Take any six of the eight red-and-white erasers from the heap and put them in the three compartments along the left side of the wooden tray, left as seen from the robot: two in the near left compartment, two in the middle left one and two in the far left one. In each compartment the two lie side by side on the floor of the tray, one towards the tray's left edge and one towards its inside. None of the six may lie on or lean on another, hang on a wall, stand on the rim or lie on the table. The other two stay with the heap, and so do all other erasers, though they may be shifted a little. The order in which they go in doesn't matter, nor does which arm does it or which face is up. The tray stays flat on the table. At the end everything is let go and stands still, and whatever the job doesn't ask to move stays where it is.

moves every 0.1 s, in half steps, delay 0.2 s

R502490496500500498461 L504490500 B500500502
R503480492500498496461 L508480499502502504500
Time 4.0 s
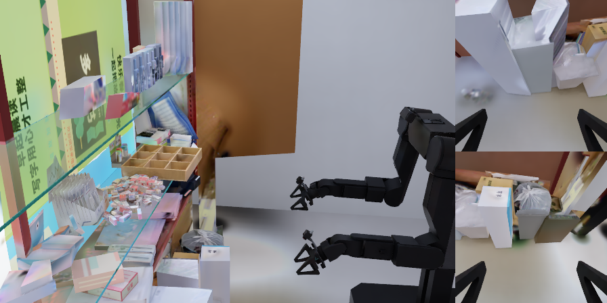C521 R578754751416553515509486599099e696732747 L566752615415552497505514599099e683732600

R500446478498496496474 L516450499503504510500
R501422468497494494494 L526428496505504512500
R495384448495490494500 L539398487506506518500
R490358435493488493500 L542374480506506522500
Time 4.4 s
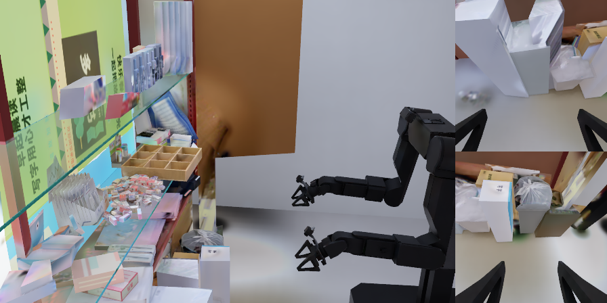C521 R579752751420558515508486599057e696732747 L567749616414551499507513599099e684732600

R488338429494488495500 L546358480504508524500
R490334427494488495500 L547352484506508526500
R494340426493486493500 L549352484506508526500
R496342426493486493500 L549354486504508526500
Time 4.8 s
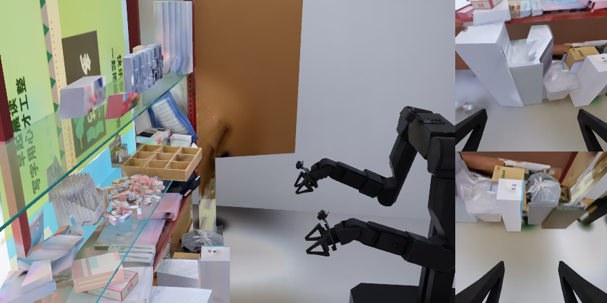C521 R581729740429570508501489599059e684729749 L575726615409541508512506599099e691731595

R496344430493488493500 L549356488504508526500
R507354461515484487500e300122784 L551356488504508526500
R519360460512486475500e319106682 L551360488504508526500
R530356447509488467500e349122591 L549360490504508524500
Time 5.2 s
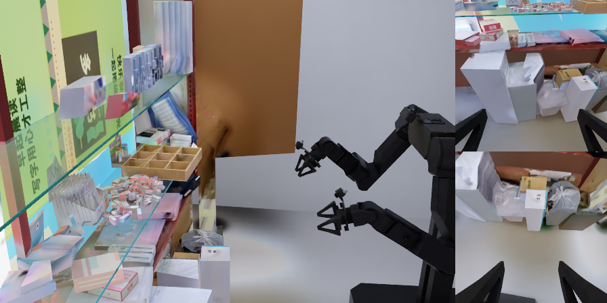C521 R579701724432573494492500600059e660709765 L584701614405527516517501599099e693729590

R528364473512496471500e397178543 L541378490502504522500
R517374492512500481500e445250511 L533388491502504522500
R505414494510498495500 L526428498501504514500
R505468490502498496500 L517448492497500512500
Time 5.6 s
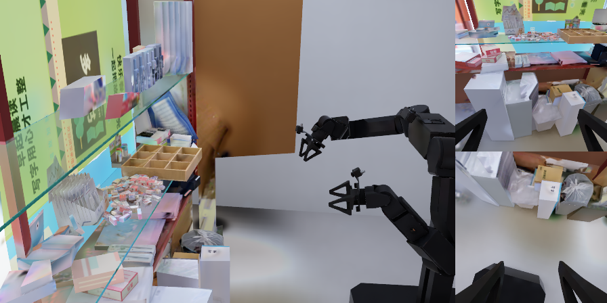C521 R582678713446584489483502599059e637659783 L592678613404515523523499597099e691727585

R505504492501498494500 L512474497499500506500
R501502494e498482496 L508484497
Re500482500 L504488498
R498496504 L504488496
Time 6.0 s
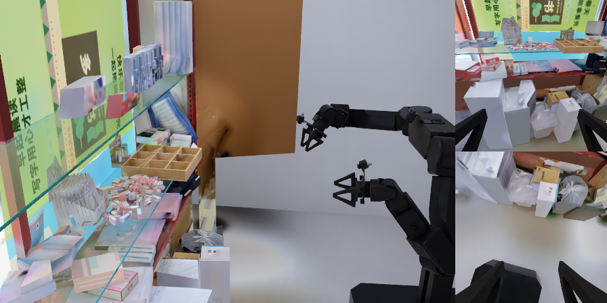C521 R583670711448585490482500598059e634644782 L594671612403510524524499597099e689726583

R498498504 L504490496
L504492496
L504494498
L504496500
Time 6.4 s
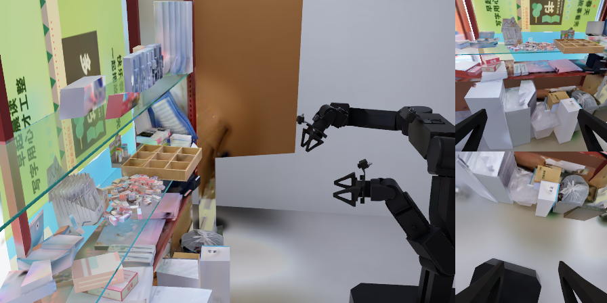C521 R583670711449585490481500598059e634642782 L594671612403510523524499597099e689726583

hold
hold
hold
hold
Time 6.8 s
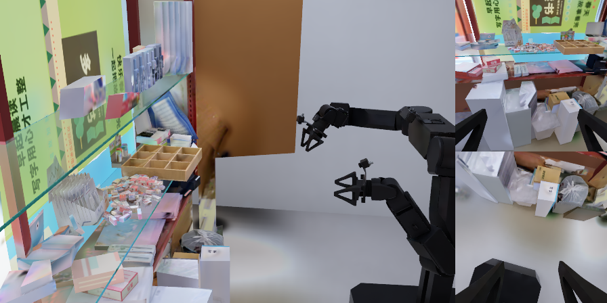C521 R583670711449585490481500598059e634642782 L595670612403509523524500597099e688726583

B505501500
B510502499
B515503500
B518504500
B520505500
B520505500
B520506500
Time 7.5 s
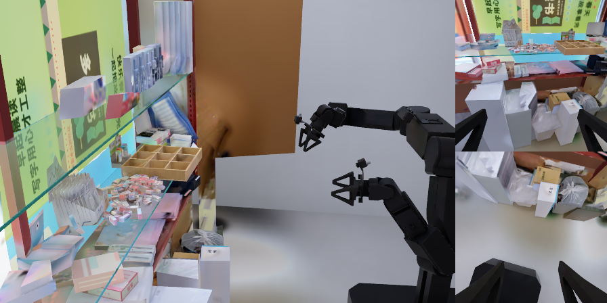C521 R580670711449585490482500598059e631642782 L592670612403509523524500597099e686726582

B520505500
B520505500
B520505500
B520505500
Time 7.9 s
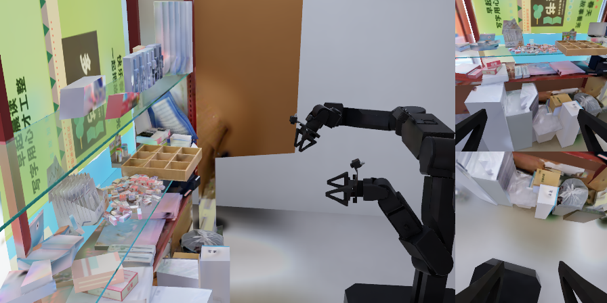C521 R575670710449585491482500598059e626642781 L587670611403509523524500597099e681726582

B520506500
B520506500
B520506500
B520505500
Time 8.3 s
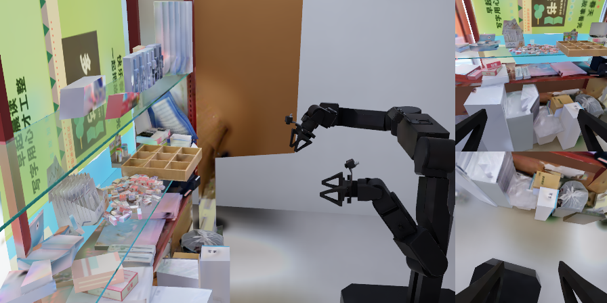C521 R571670710449585491482500598059e621642780 L582670610403509524524500597099e676726581

B520505500
B520505500
B520505500
B520505500
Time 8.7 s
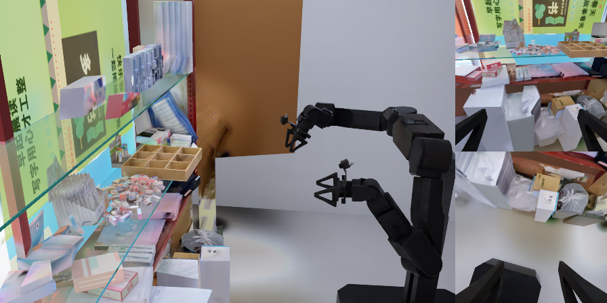C521 R566670709449585491482500598059e616642780 L577670610403509524524500597099e671726580

B520505500
B520505500
B520505500
B520505500
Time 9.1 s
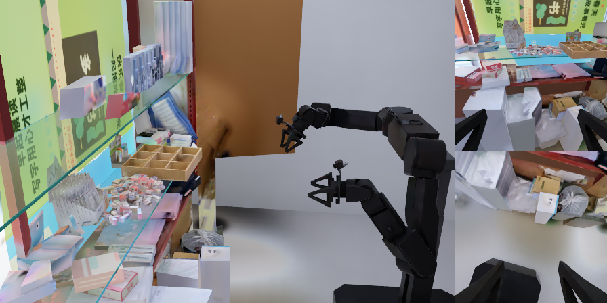C521 R561670709449585491482500598059e612642779 L572670609403509524524500597099e666726580

B520505500
B520505500
B520506500
B520506500
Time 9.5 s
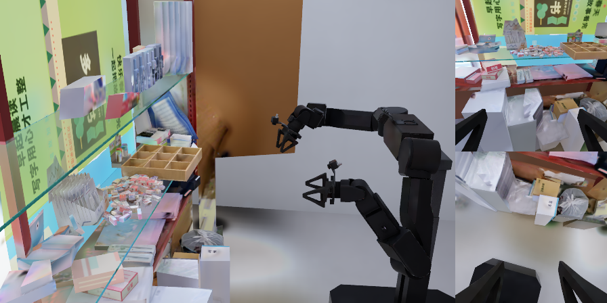C521 R556670708449585491482500598059e607642779 L567670609403509524524500597099e661726579

B520506500
B520505500
B520505500
B520505500
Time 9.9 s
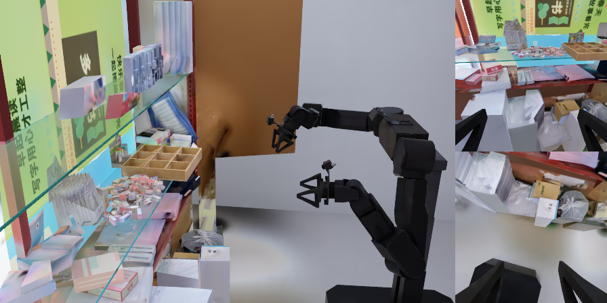C521 R551670707449585491482500598059e602642778 L563670608403509524524500597099e656726578

B520505500
B520505500
B520505500
B520505500
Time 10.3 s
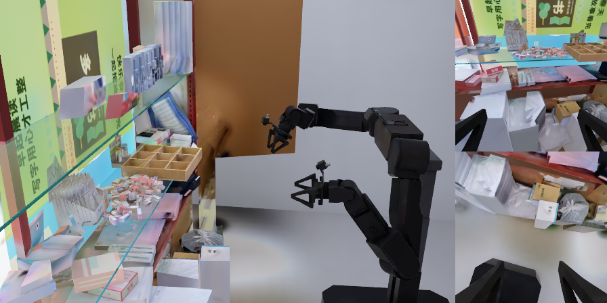C521 R547670707449585491482500598059e598642777 L558670607403509524524500597099e652726578

B520505500
B520505500
B520505500
B520506500
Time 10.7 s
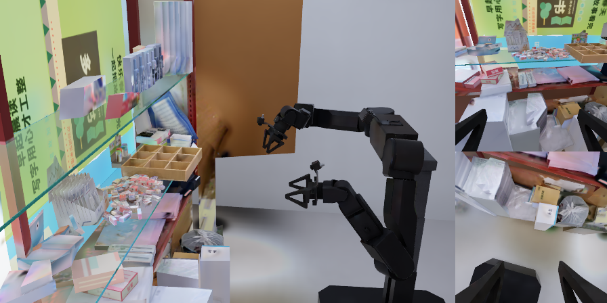C521 R541670706449585491482500598059e592642777 L553670607403509524524500597099e647726577

B520506500
B520506500
B520505500
B520505500
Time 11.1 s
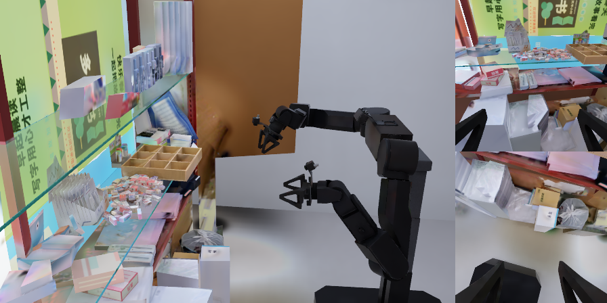C521 R536670705449585491482500598059e587642776 L548670606403509524524500597099e642726576

B520505500
B520505500
B520505500
B520505500
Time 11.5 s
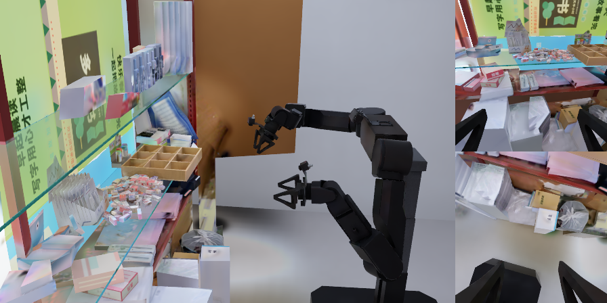C521 R532670705449585491482500598059e582642775 L543670605403509524524500597099e637726576

B520505500
B520505500
B520505500
B520505500
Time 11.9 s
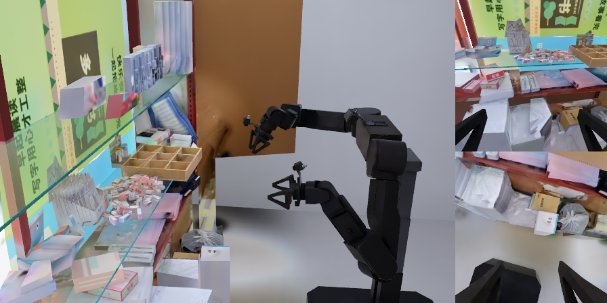C521 R527670704449585491482500598059e577642775 L538670605403509524524500597099e632726575

B520506500
B520506500
B520506500
B521505500
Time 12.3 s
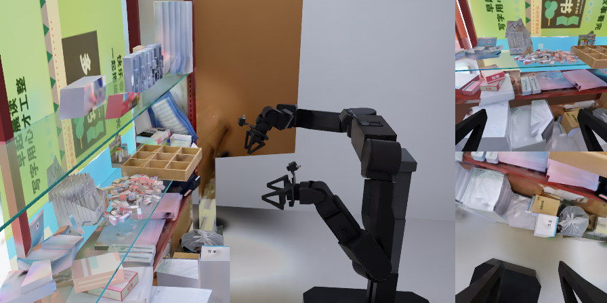C521 R522670703449585491482500598059e573642774 L533670604403509524524500597099e627726575

B521505500
B520505500
B520505500
B520505500
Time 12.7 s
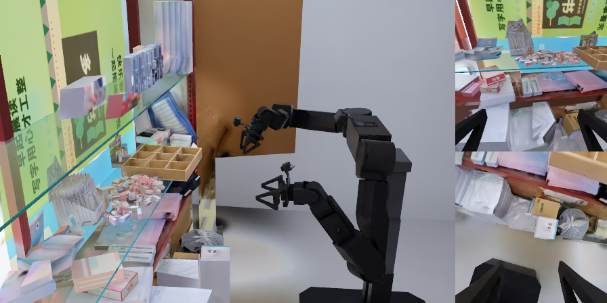C521 R517670703449585491482500598059e568642773 L528670603403509524524500597099e622726574

B520505500
B520505500
B520505500
B520505500
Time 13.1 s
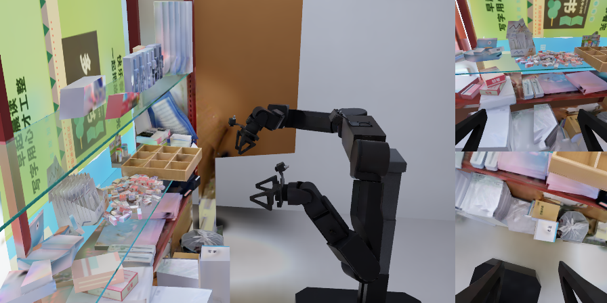C521 R513670702449585491482500598059e563642773 L524670603403509524524500597099e618726573

B520506500
B520506500
B520506500
B520505500
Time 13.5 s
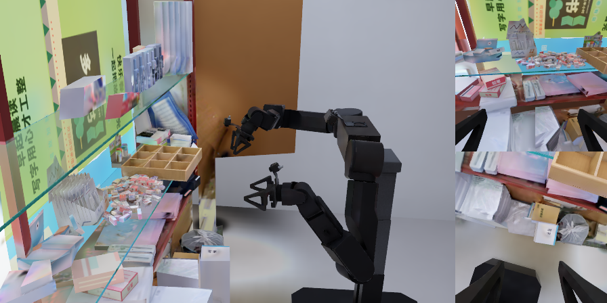C521 R507670702449585491482500598059e558642772 L518670602403509524524500597099e612726573

B520505500
B520505500
B520505500
B520505500
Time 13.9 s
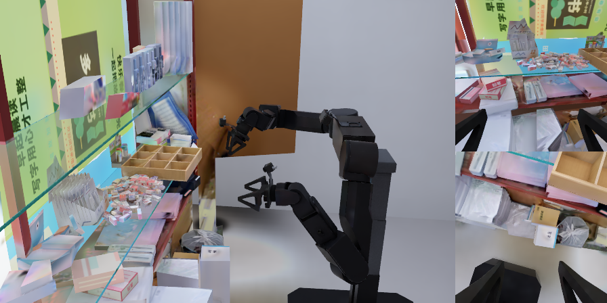C521 R502670701449585491482500598059e553642771 L514670601403509524524500597099e607726572

B520505500
B520505500
B520505500
B520505500
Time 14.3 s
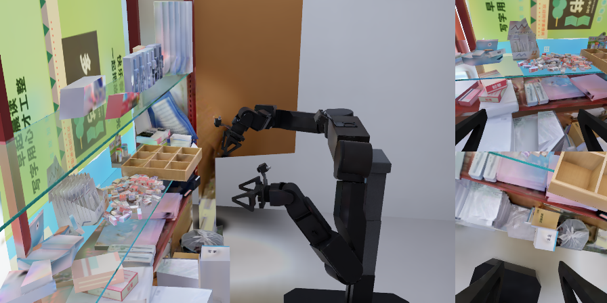C521 R497670700449585491482500598059e548642771 L509670601403509524524500597099e603726571

B520505500
B520506500
B520506500
B520506500
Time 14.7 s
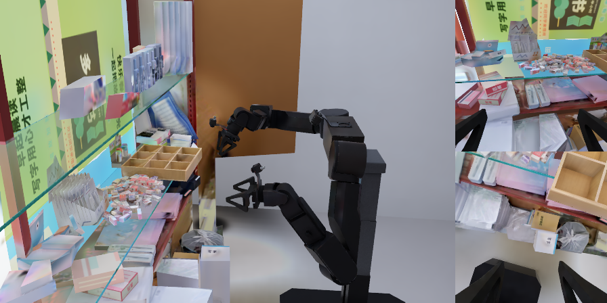C521 R492670700449585491482500598059e543642770 L504670600403509524524500597099e598726571

B520505500
B520505500
B520505500
B520505500
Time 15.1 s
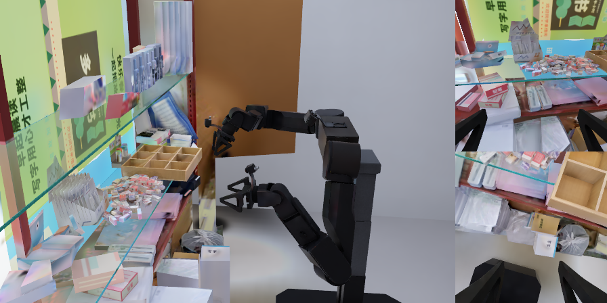C521 R487670699449585491482500598059e538642769 L499670599403509524524500597099e593726570

B520505500
B520505500
B520505500
B520505500
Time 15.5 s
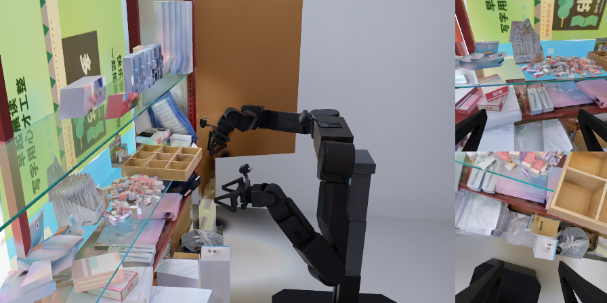C521 R483670698449585491482500598059e533642769 L494670599403509524524500597099e588726569

B520505500
B520505500
B520506500
B520506500
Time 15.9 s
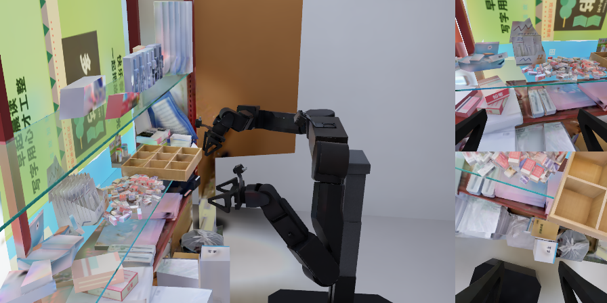C521 R478670698449585491482500598059e528642768 L489670598403509524524500597099e583726569

B520506500
B520505500
B520505500
B520505500
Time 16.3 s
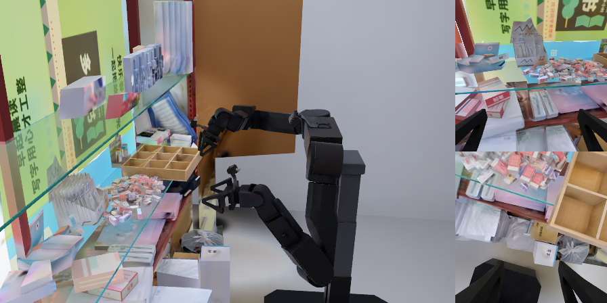C521 R473670697449585491482500598059e524642768 L484670598403509524524500597099e578726568

B520505500
B520505500
B520505500
B520505500
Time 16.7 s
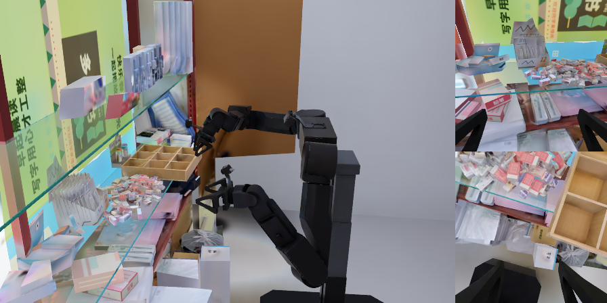C521 R468670696449585491482500598059e519642767 L479670597403509524524500597099e573726568

B520505500
B520505500
B520506500
B520506500
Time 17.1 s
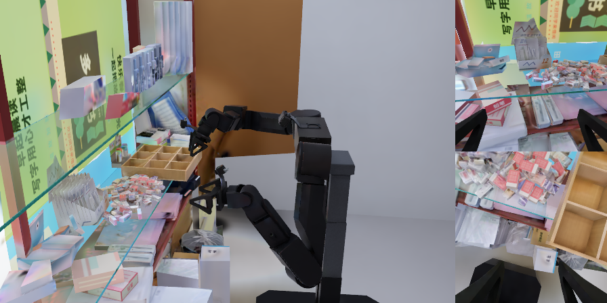C521 R463670696449585491482500598059e514642766 L474670596403509524524500597099e568726567

B520506500
B520505500
B520505500
B520505500
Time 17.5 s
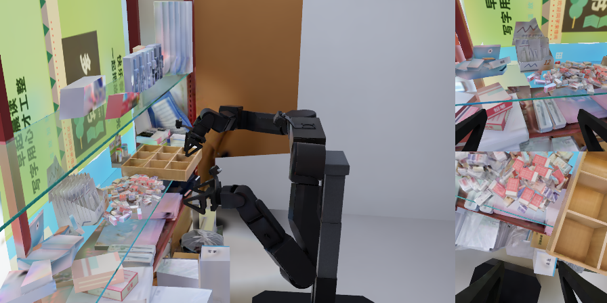C521 R458670695449585491482500598059e509642766 L470670596403509524524500597099e563726566

B520505500
B520505500
B520505500
B520505500
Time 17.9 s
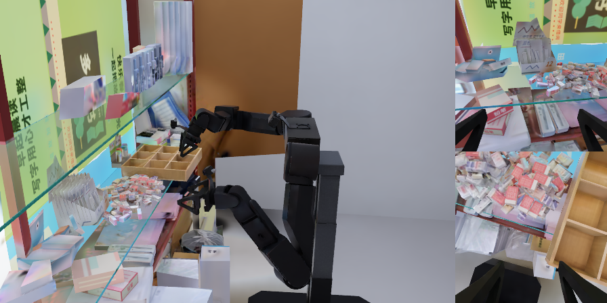C521 R453670694449585491482500598059e504642765 L465670595403509524524500597099e559726566

B520505500
B520505500
B520505500
B520506500
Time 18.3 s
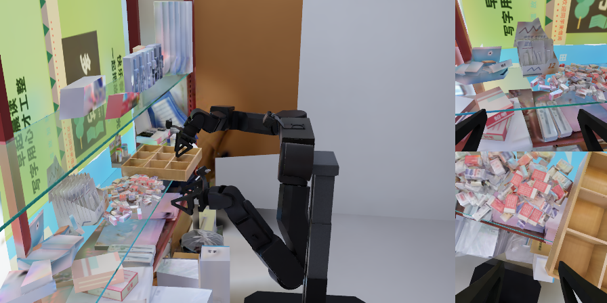C521 R448670694449585491482500598059e499642764 L460670594403509524524500597099e554726565

B520506500
B520506500
B520505500
B520505500
